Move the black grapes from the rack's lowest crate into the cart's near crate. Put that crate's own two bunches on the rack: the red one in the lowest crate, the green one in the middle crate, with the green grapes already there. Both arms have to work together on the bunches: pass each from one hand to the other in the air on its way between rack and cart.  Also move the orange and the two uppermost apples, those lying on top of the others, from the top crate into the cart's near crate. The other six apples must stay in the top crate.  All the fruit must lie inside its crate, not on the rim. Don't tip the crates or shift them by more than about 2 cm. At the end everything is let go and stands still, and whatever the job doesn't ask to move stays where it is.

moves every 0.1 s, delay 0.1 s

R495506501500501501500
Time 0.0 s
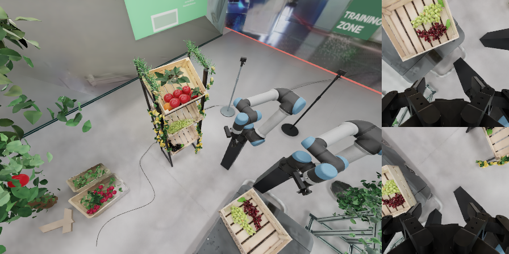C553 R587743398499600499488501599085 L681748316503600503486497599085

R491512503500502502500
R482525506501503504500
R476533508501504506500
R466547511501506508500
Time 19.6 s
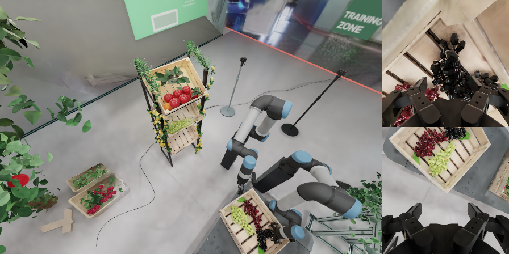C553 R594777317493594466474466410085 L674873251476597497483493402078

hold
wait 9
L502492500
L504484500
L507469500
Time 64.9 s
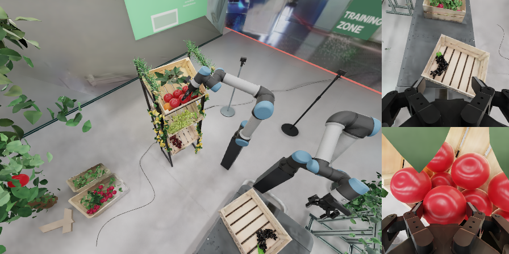C553 R491695476446584502533518593077 L698757277455582465424485563085

R501500498500500499460
R501501498500499499460
R500502499
R500502499
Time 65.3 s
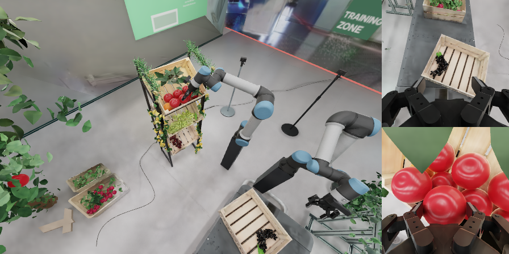C553 R491695476447585502532518593077 L698757277455582465424485563085

R500502499
hold
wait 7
R501494499
R501486499
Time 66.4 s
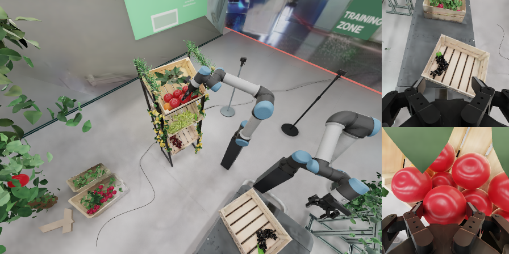C553 R491694476447585502532518593077 L698757277455582465424485563085

R502470498
R502460498
R511458485
R519465474
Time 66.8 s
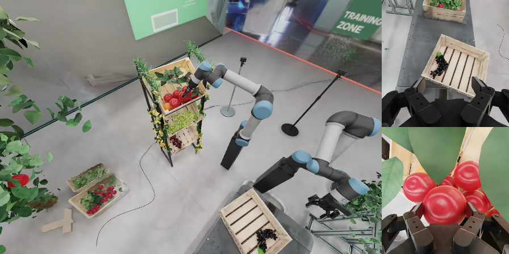C553 R492685474448585502532518593077 L698757277455582465424485563085

R533481455
R540491446
R546500438
R545500438
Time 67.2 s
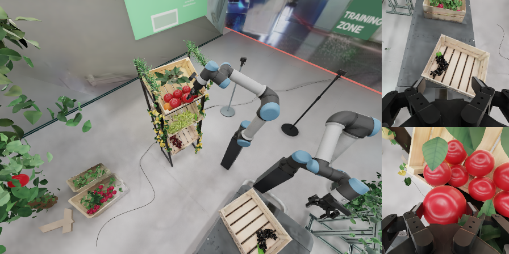C553 R503679459448585501532518593076 L698757277455582465424485563085

R543509438
R541516439500498501490
R535530442501496500490
R531538445501494499490
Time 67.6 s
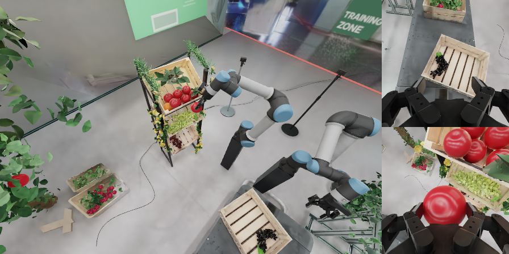C553 R518684436448585501531518593076 L698757277455582465424485563085

R526548448501494499490
R524550450501493499490
R523551451501493499490
R523551450501493499490
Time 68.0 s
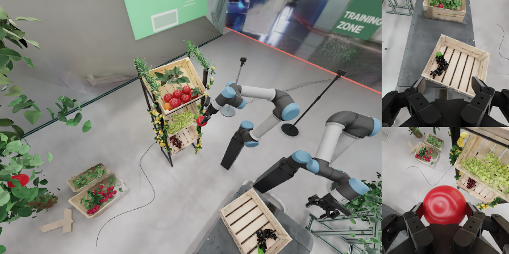C553 R528702417450587498523516596076 L698757277455582465424485563085

R523551450500493499490
R523551450501493499490
R522551451501493498490
R523553450501493498490
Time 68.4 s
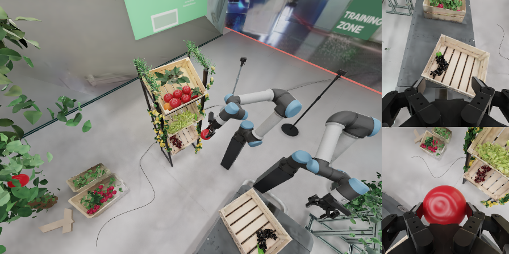C553 R535718401452588494516515598076 L698757277455582465424485563085

R522553450500493498490
R522553450501493499490
R522553450501493499490
R522553450501493499490
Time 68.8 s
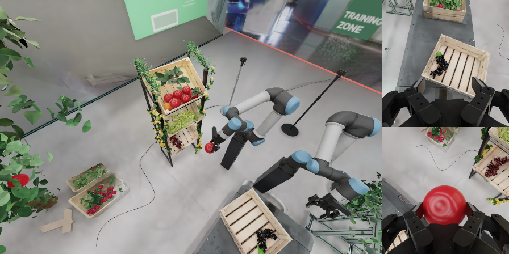C553 R544740381455589491506514599076 L698757277455582465424485563085

R522553450501493498490
R522553451501493498490
R522554450501493498490
R522554450500493498490
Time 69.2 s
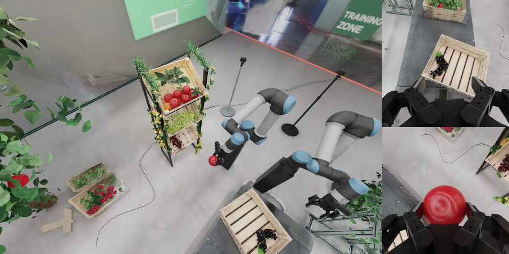C553 R553759363459590488498512599076 L698757277455582465424485563085

R522553450500493498490
R522553451501493498490
R523553450501494498490
R524553449501494499490
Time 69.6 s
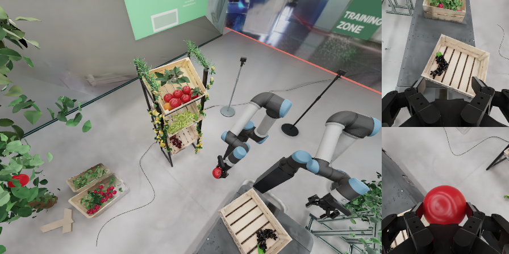C553 R561779345463592485489512599076 L698757277455582465424485563085

R526550448500495499490
R527548448500495499490
R530545448500496499490
R531545448500496500490
